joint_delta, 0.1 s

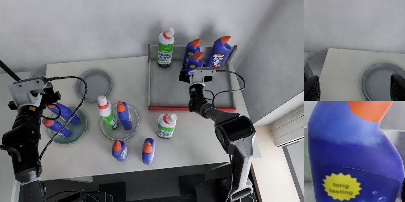R joints 15 121 -60 31 -45 -18, 532 -222 116, 97 -8 -24, -9 -100 0, 90. L joints 15 63 -65 -19 31 16, 355 353 346, 87 14 -47, 16 -99 0, 65. Camera 18 12 974, 39 -3 -92, -8 -100 0

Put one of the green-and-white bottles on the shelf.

R500500496503488497503 L500500500500500500502
